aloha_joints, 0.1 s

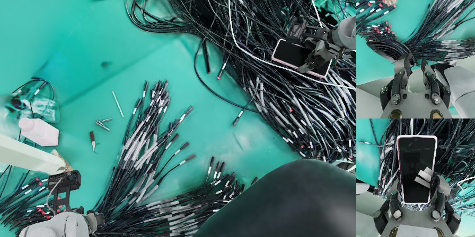R joints 4 0 -17 -85 -11 -33 48, 365 -522 130, 24 20 -95, 51 -86 -5, 81. L joints 18 -24 -10 -127 11 39 -72, 319 221 178, 14 -6 -99, -35 -94 0, 22. Camera 208 35 1018, 23 -15 -96, -56 -83 0
[0.316, -0.420, -0.181, -2.220, 0.190, 0.686, -1.257, 0.18, 0.073, -0.007, -0.291, -1.481, -0.186, -0.572, 0.843, 0.67]

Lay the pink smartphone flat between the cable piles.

[0.316, -0.420, -0.181, -2.220, 0.190, 0.686, -1.257, 0.18, 0.062, 0.115, -0.307, -1.790, -0.236, -0.401, 0.826, 0.33]
